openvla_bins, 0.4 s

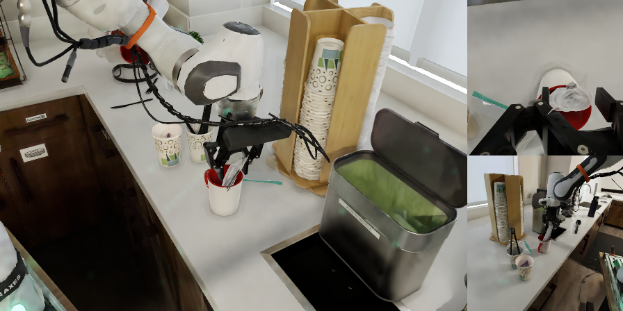R -2 40 929, -5 79 61, -91 21 -34, 54. Camera 749, 1 -80 -61

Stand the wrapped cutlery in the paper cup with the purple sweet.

128 128 128 128 128 128 152
